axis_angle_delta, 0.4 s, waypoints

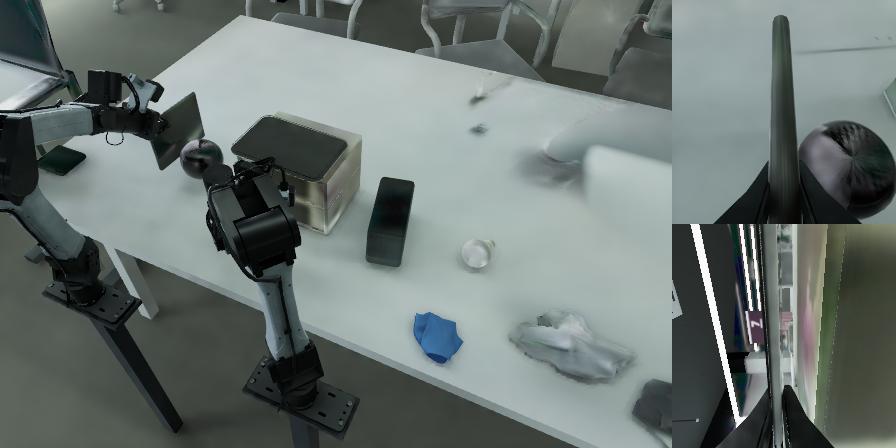R 371 3 203, 100 -2 -2, -1 2 -100, 6. L 407 335 184, 81 -5 -58, -7 -100 0, 14. Camera -319 -480 906, 61 29 -74, 42 -91 0

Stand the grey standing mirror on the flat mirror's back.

right position: 0.0 -0.1 -2.1; rotation: -0.70 0.60 0.38 1.5; gripper: 3.6
left gripper: 0.0
